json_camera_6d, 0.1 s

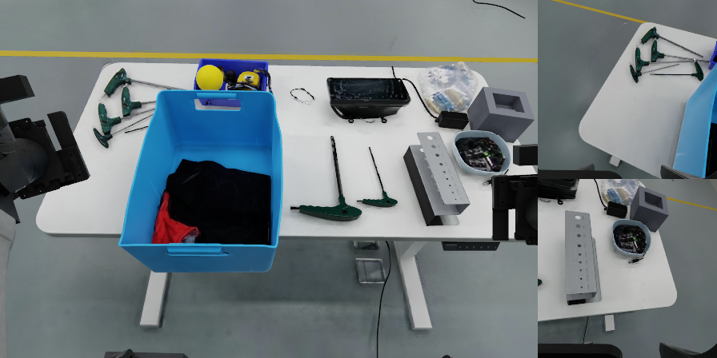R 423 73 565, 32 -18 93, 94 -5 -34, 73. L -338 -3 544, -30 -21 93, 92 -31 23, 72. Camera 685, 2 -58 -82
{"right": {"position": [0.423, 0.073, 0.565], "rotation": [-0.108, -0.982, -0.154, 0.940, -0.050, -0.338], "gripper": 0.073}, "left": {"position": [-0.338, -0.003, 0.544], "rotation": [-0.237, -0.929, -0.286, 0.924, -0.306, 0.230], "gripper": 0.072}}

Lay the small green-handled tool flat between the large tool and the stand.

{"right": {"position": [0.424, 0.070, 0.559], "rotation": [-0.113, -0.979, -0.171, 0.936, -0.047, -0.350], "gripper": 0.074}, "left": {"position": [-0.337, -0.003, 0.544], "rotation": [-0.238, -0.928, -0.286, 0.924, -0.307, 0.230], "gripper": 0.074}}
